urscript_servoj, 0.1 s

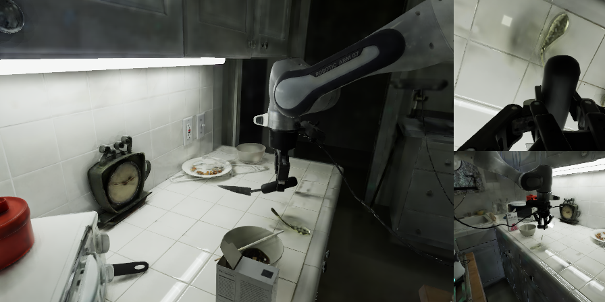R joints -13 11 -5 -109 3 118 -42, 560 -178 130, -5 5 -100, -39 92 7, 29. Camera 382 536 492, 42 -84 -34, -89 -45 2
servoj([-0.2308, 0.1996, -0.0945, -1.9085, 0.0561, 2.0600, -0.7337])
rq_move(170)

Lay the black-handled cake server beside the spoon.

servoj([-0.2570, 0.0830, -0.1339, -2.0591, 0.0602, 2.1268, -0.6357])
rq_move(255)
